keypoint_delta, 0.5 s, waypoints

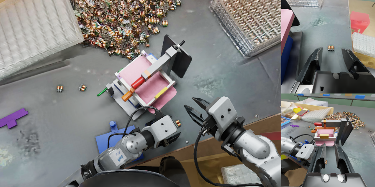R 125 539 132, -62 40 67, 73 0 68, 22. L 98 684 102, 74 53 42, 49 0 -87, 49. Camera 718, 0 96 28, 100 0 0

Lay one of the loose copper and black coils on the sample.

R500500500503500503497500497 L510515505502501497497500505
